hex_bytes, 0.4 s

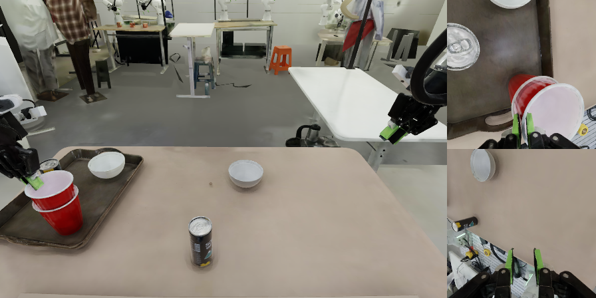R 414 317 543, -53 84 -9, 83 54 13, 30. L -452 413 468, 31 95 -6, 93 -32 -17, 8. Camera 569, 0 55 83, 100 -1 0

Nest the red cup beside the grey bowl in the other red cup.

800800800800800800A427EE7B48B37DC7F57FDA9B
